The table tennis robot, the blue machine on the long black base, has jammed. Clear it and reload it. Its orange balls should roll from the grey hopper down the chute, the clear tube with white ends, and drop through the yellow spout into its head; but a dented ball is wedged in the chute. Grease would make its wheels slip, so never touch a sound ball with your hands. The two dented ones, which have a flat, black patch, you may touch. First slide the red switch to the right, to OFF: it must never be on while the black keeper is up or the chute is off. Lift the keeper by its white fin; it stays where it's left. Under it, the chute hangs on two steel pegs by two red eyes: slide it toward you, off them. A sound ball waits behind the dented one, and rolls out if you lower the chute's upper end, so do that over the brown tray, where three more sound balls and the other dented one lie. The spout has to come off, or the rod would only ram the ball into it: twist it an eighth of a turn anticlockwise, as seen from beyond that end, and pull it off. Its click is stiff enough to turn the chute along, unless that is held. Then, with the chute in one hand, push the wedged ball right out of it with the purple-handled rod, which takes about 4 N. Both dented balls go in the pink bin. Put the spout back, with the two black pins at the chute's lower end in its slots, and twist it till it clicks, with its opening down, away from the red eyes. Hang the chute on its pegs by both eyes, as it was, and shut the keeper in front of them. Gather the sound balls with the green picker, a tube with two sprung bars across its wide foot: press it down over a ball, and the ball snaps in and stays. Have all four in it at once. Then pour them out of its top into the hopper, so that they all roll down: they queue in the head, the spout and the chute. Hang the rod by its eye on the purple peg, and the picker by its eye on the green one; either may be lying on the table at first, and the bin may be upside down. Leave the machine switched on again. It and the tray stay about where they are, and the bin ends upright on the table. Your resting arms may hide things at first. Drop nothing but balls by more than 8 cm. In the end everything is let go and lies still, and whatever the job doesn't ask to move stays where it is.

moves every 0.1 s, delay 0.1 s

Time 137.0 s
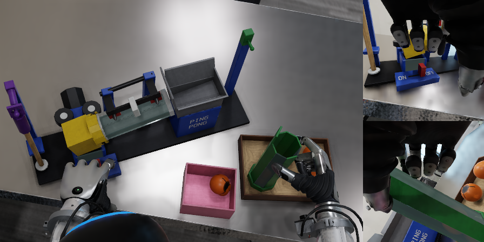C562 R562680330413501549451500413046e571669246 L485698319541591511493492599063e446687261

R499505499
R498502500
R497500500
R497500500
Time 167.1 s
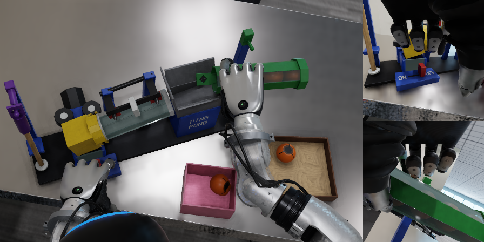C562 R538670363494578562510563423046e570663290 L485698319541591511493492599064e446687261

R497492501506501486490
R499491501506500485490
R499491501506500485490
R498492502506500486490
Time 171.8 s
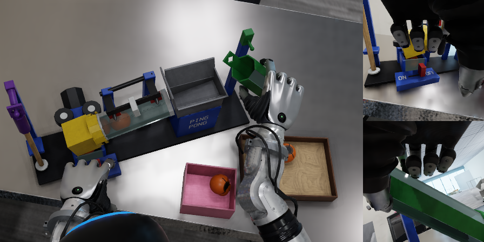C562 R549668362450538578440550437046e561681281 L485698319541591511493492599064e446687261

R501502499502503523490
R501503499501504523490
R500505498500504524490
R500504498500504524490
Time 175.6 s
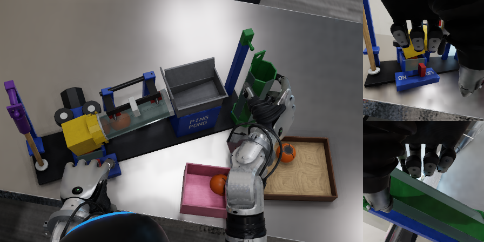C562 R553677364455503589411498455046e543688283 L485698319541591511493492599064e446687261

hold
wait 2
R498501503
R497502506499499501490
R496503508498499500490
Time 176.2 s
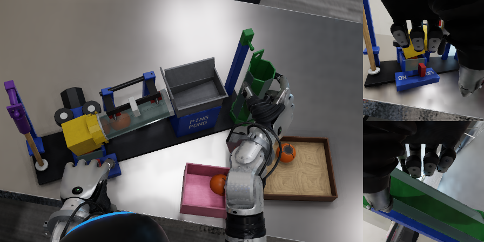C562 R552677365454503589411498454046e543688284 L485698319541591511493492599064e446687261

R498502507
R499502504
R500502502
hold
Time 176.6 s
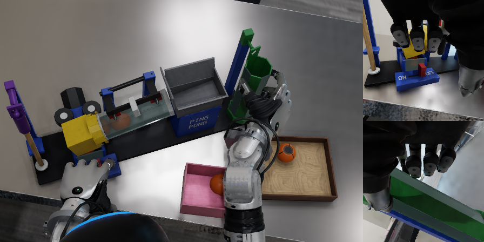C562 R551678367454504588411497454046e542688285 L485698319541591511493492599064e446687261

hold
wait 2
R499499503
R498499506
R499500505
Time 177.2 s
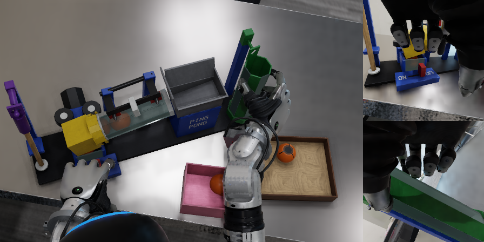C562 R551678368453504588411497454046e542687286 L485698319541591511493492599064e446687261

R499501506
R498501506
R498500506
R498500505
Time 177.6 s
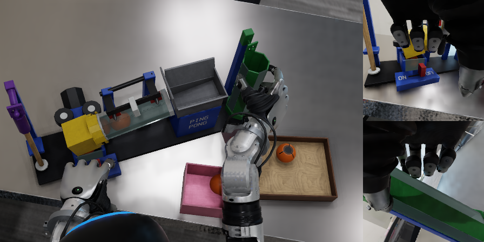C562 R550678370453504588411497454046e541687288 L485698319541591511493492599064e446687261

R498500506
R499500506
R500500503
hold
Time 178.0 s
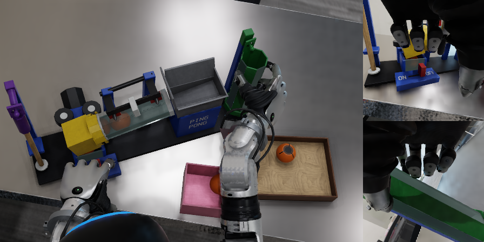C562 R550678371453504588411497454046e541686289 L485698319541591511493492599064e446687261

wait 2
R500501500
R500501500
R500501500501500500516
R501503500500500500516
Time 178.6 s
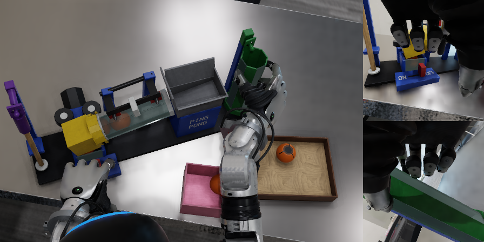C562 R549678372453504588412498453046e541686289 L485698319541591511493492599064e446687261

R501503500500500500513
R501505500499500501505
R501505499
R501504499
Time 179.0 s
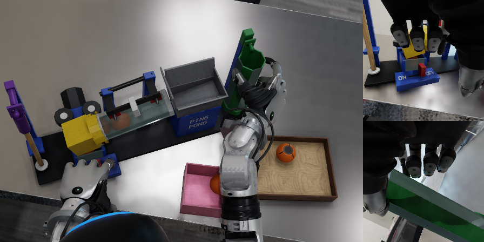C562 R549677372453502588412499453055e542686288 L485698319541591511493492599064e446687261

R501504499
R508503486
R514501473498500500500
R505506465496494496500
R491510464494489493500
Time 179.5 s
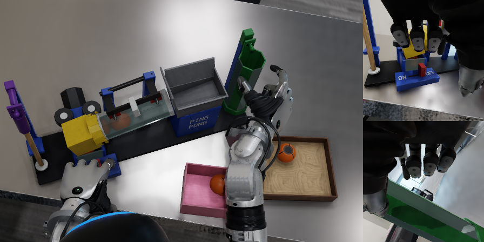C562 R553678365452505588412500452055e544688283 L485698319541591511493492599064e446687261

R488508477495491494500
R483508480495489492500
R483514478493488490500
R479521473490485488496
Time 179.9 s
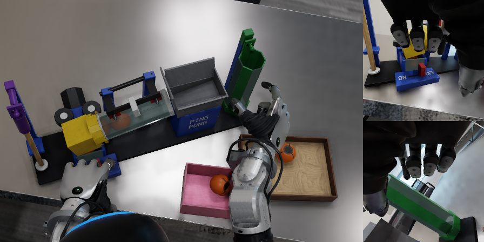C562 R547682356440516579421504439055e549689275 L485698319541591511493492599064e446687261

R475520474489484488500
R476523478489484489500
R479524482489486491500
R485521487491490493500
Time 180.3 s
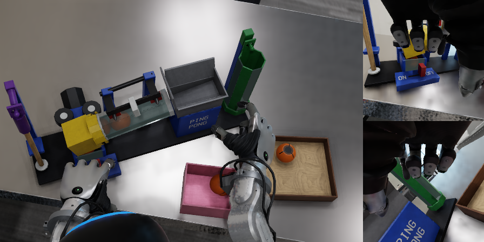C562 R538688349429532562436505424055e554688269 L485698319541591511493492599064e446687261

R488517492493493494500
R492517496494496495500
R496517498495497496500
R498516499495498496500
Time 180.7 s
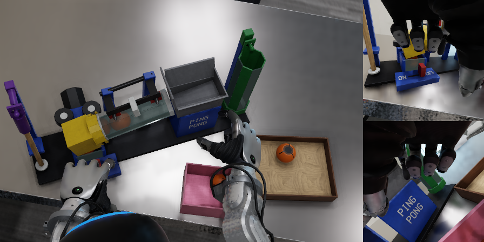C562 R533692347425539553443503418055e556687269 L485698319541591511493492599064e446687261

R499513499496498497500
R500512499496499497500
R500511499497499497500
R500510499497499497500
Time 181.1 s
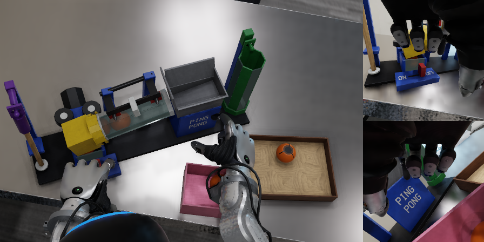C562 R530695347424542549447502415055e556687270 L485698319541591511493492599064e446687261

R501510499497499497500
R503508500497500498500
R504506500
R505504500
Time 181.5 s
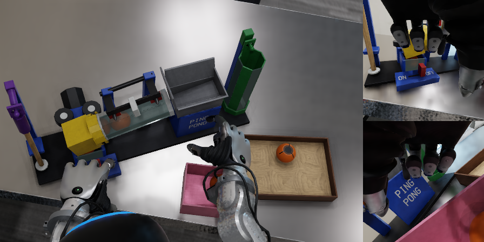C562 R529697347423544546449501414055e556686270 L485698319541591511493492599064e446687261

R506503499
R506503500
R506503500499503499500
R507503500499503499500
R507504499499503499500
R507503499
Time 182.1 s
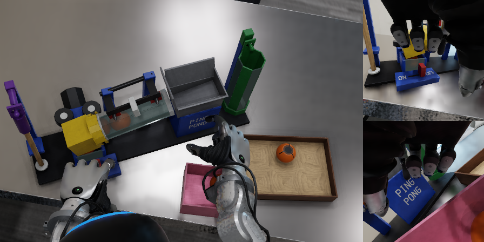C562 R529697347423544546449500414055e556687271 L485698319541591511493492599064e446687261

R507503499
R507503499
R506503499
R506503499
R507504499
R507503500
R507503500
R507504499
R507503500
R507504500
R507504499
R507503500
R507503500
R507503499
R507503499
R506503500
R507503500
R504504505499503499500
R502504510500503500500
R501505512500504499500
R502506511499503499500
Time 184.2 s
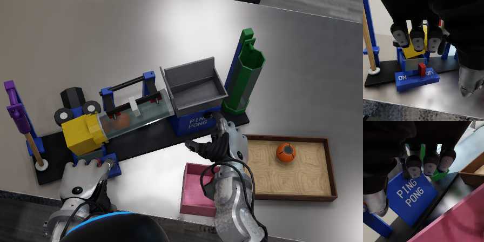C562 R528697350423543547448502414055e555687273 L485698319541591511493492599064e446687261

R503506507498503499500
R503505506
R502505506
R502505507
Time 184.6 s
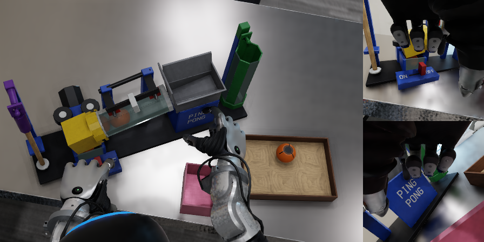C562 R527697352424544548447502415055e554687275 L485698319541591511493492599064e446687261

R502505507
R501505508
R501505508
R502505505
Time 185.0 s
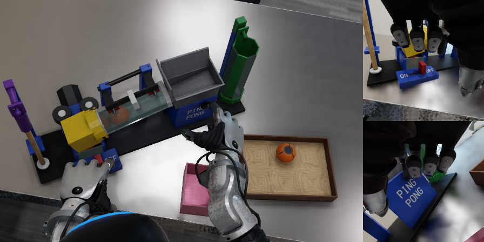C562 R526697355424544548447502415055e553687278 L485698319541591511493492599064e446687261

R503505502
R503505500
R503505500
R503505500
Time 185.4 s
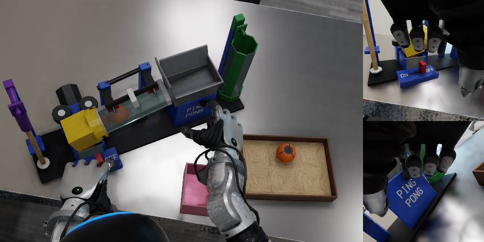C562 R526697356425544549447503415055e553687277 L485698319541591511493492599064e446687261

R503505500
R503504500
R503504500
R512504490
R521503480497502499500
R534502482497505496500
R540501491497508494500
R542504497496509493500
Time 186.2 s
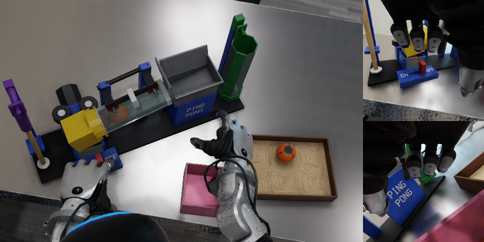C562 R534698350428549549445502416055e557686273 L485698319541591511493492599064e446687261

R544505496495510493500
R547504495495511492500
R546503495495511492500
R546501494495511492500
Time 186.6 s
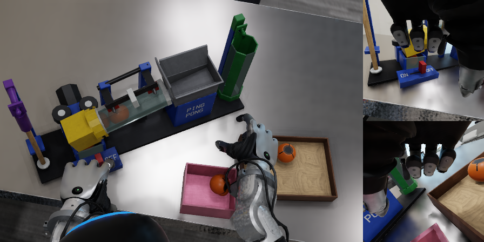C562 R547699349437557552438504421055e562683271 L485698319541591511493492599064e446687261

R548500493495511492500
R547499492496511492500
R544497492496511492500
R540496493497510493500
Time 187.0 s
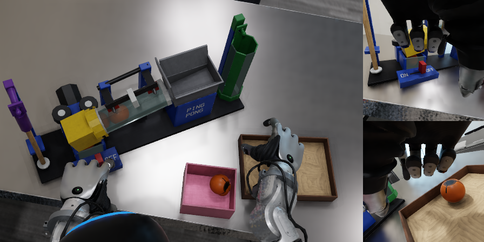C562 R559698347447565554432506427055e566680269 L485698319541591511493492599064e446687261

R536496493497509494500
R532496493498508495500
R529497494498508495500
R524498495498507496500
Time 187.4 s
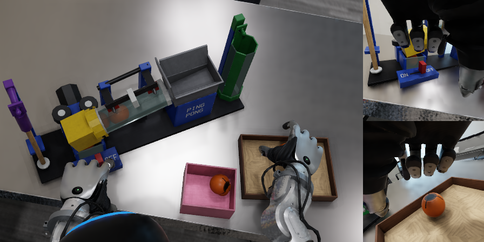C562 R566697345453569556429508430055e568678268 L485698319541591511493492599064e446687261

R521501495499506496500
R520503495499506497500
R520505495499506497500
R519505496499506497500
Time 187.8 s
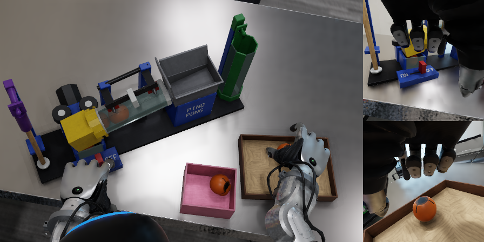C562 R569697345456570556427509432055e568677268 L485698319541591511493492599064e446687261

R519506495499505497500
R517505495500505497500
R515503496500505497500
R513501497500504498500
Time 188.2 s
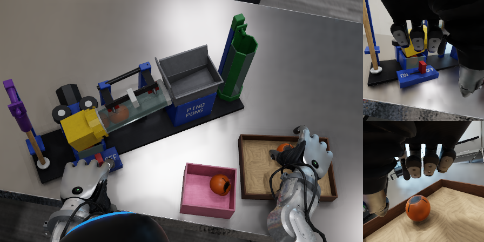C562 R571699344457571556427509433054e568678267 L485698319541591511493492599064e446687261

R513500497499504498500
R512500497500504498500
R512500496500504498500
R512500496500504498500
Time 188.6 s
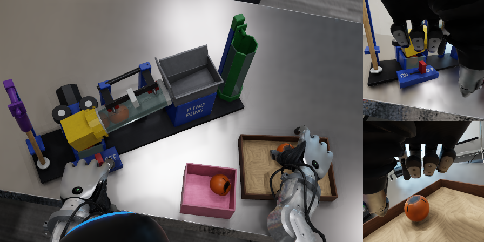C562 R571699345458571556427510433054e568678267 L485698319541591511493492599064e446687261

R512500496499504498500
R512500496499504498500
R512500496499504498500
R511499497500503498500
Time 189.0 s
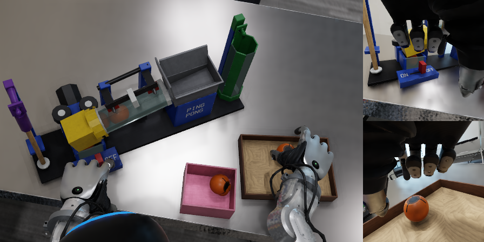C562 R571699344458571556426510433054e568678267 L485698319541591511493492599064e446687261

R511499497500503498500
R509499498500503499500
R509500498500503499500
R509500498500503499500
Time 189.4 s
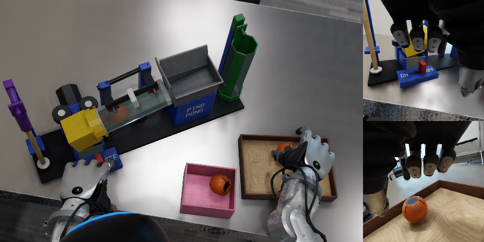C562 R572699344459571557426510433054e568678267 L485698319541591511493492599064e446687261

R508500498500503499500
R508499498
R508500497
R508500498
R508500498
R508499498
R507499498
R508499498
R508500498
R507500498
R507499498
R508500498
R508500498
R507499498
R507499498
R507499498
R507499498
R507500498
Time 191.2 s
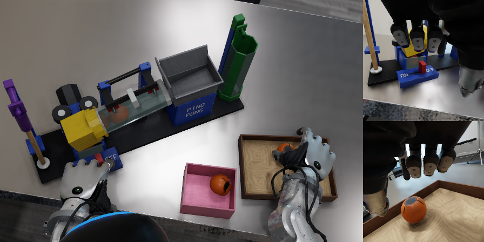C562 R572699344459571557426510434054e568678267 L485698319541591511493492599064e446687261

R506500498
R506500498
R506500498
R505500498
R505500498
R505501498
R505501498
R505501498
R505500498
R505501498
R504500499
R504500499
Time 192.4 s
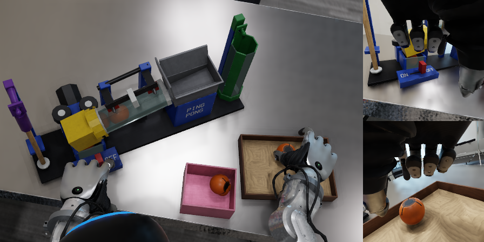C562 R573699344460571557425511435054e568678267 L485698319541591511493492599064e446687261

R504500499
R504500499
R504500499
R504500499
R503500499
R502501499
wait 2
R502509499
R503516499
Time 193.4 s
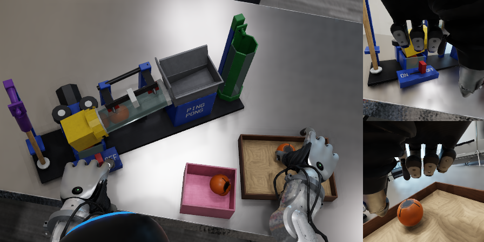C562 R574699344461572558425511435054e568678266 L485698319541591511493492599064e446687261

R503515499
R501515499
R499513500
R498513500
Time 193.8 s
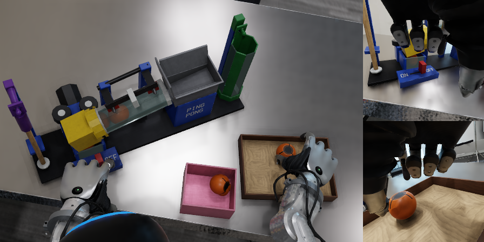C562 R575705343461572558424511436054e567679265 L485698319541591511493492599064e446687261

R498508500
R498507500
R498507501
R497510500
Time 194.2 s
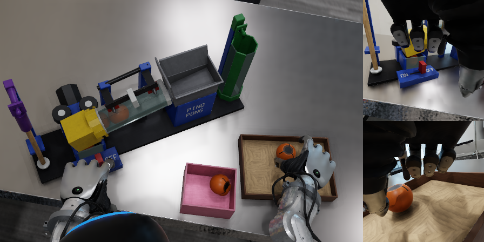C562 R575707343462572558424511436054e566680265 L485698319541591511493492599064e446687261

R497510500
R497507500
R497504501
R497501501
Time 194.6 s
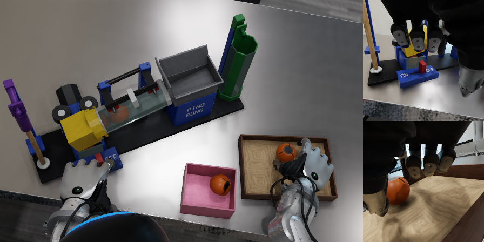C562 R575709343462572558424511436054e565680265 L485698319541591511493492599064e446687261

R497501501
R497501501
R498501501
R497501500
R497501500
R497500500
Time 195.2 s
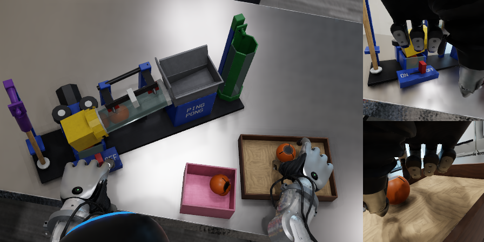C562 R575709343461572558425511435054e565681265 L485698319541591511493492599064e446687261

R497500500
R497501500
R498501500
R498501500
R498501500
R498501500
R498501500
R498501500
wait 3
R499500500499500500460
R500500500499500500460
R500500500499500500467
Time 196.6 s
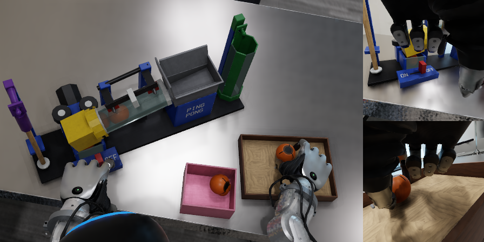C562 R574710343461572557424511435037e565681265 L485698319541591511493492599064e446687261

R500499501500500500467
R500499501500500500467
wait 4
R497485498500497500490 L498507507
R493470497500495500490 L496514515500499501500
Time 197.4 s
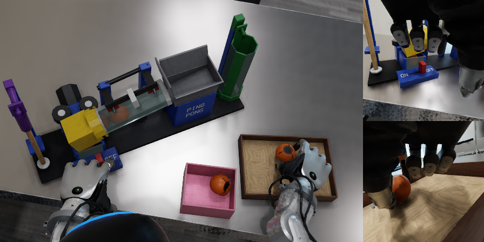C562 R574709343460572556425510435037e566680265 L484699320541591511493491599064e446687262

R491460496501494500490 L495519519
R484462492501490501490 L495521521
R479465489501486500490 L495522521501499500500
R481473492501487500490 L497518517
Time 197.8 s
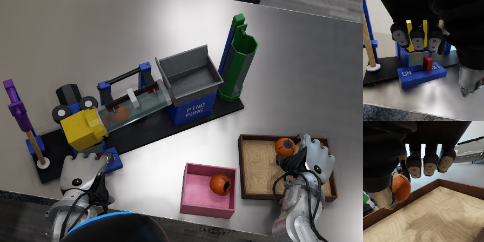C562 R569697340454573551433510426037e570675263 L482706327539591512492491599064e447687262

R478482491502485500490 L496515508
R475489488501483501490 L494515501
R470493485501479500490 L491509497
R468494485501478500490 L486504495
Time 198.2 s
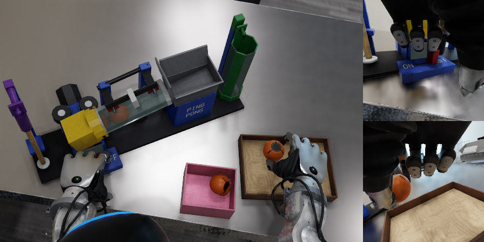C562 R561693337445572541449509414037e573671258 L481711328539591512492490599064e447688260

R468496485502477500490 L484500493
R468497485501478501490 L483499492
R468497485501478501490 L489499495
R468497485502478501490 L495499498
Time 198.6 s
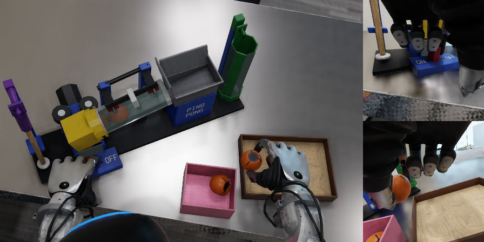C562 R550692332436572525474510404037e574668255 L476712326539591512492490599064e444687257

R468499483501478501490 L498499500
R469500483501479501490
R479500488500486500490
R483502490500488501490 L498499500
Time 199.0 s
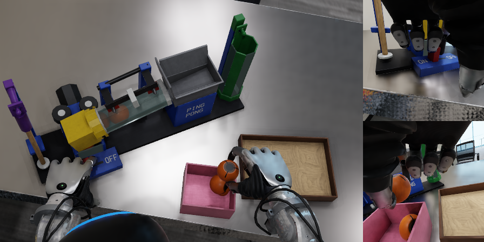C562 R540691328431572510498512401037e575666254 L476711326540591512492490599064e443687256

R485504491500489500490
R485506491500489500490
R490505493500493500490
R493506495500495500490
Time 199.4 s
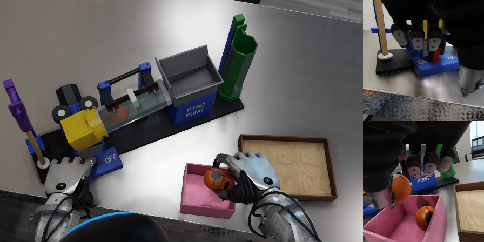C562 R535693325430572501510511401037e576665255 L476711326540591512492490599064e443687256

R495507497500496500490
R496508497500496500490
R496507497500497500490
R496507497500497500490
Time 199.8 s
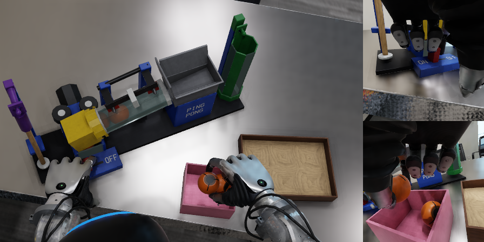C562 R533695324430572497515511402037e576666256 L476711326540591512492490599065e443687256

R496507497500497500490
R498506498
R499504499
hold
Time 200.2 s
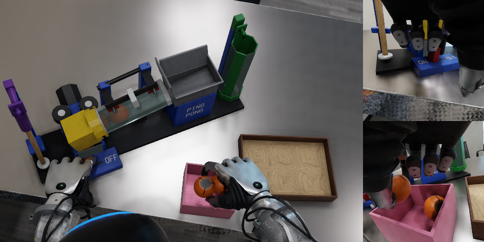C562 R531697323430572495518511402037e576666257 L476711326540591512492490599065e443687256

hold
hold
hold
R501500500500500500524 L504494500
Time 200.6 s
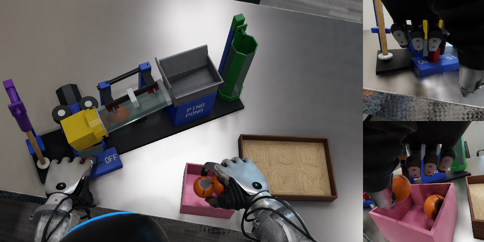C562 R531697323431572495518511402037e576666257 L476711326540591512492490599065e443687257

R501500500500500500524 L509488500
R501487499500500500519 L509477493500500501506
R501474500500500500505 L508469487501502501506
R510462499500500501515 L499461480502502501521
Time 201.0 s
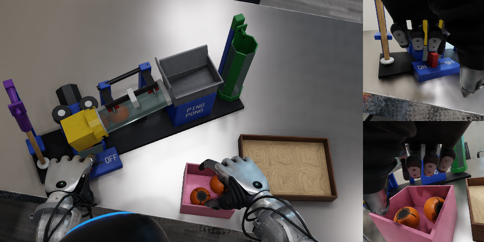C562 R531693323431573495519511402054e576664256 L476705324540591511490492599067e442686257

R518457498500501501515 L490457478502502500520
R521464498500501501526 L493468486503502499510
R516471500501500502521 L500483494502502499500
R512481500501500502511 L505497499
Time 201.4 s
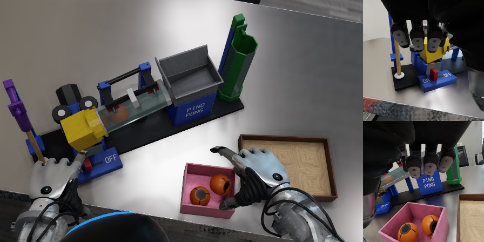C562 R537683322431573495518511402080e578659254 L473695319539591513491490599086e438683256

R512486500 L503500500
R510489499 L503499500
R509491499 L504500500
R508492500 L504500500
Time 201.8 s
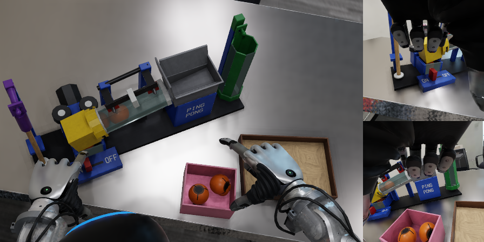C562 R540678322431572496519512403086e578657252 L473695318539591512491491599086e438683256

R508493500 L503500500
R508493500 L503500500
R507494500 L504499500
R505496500 L504500500
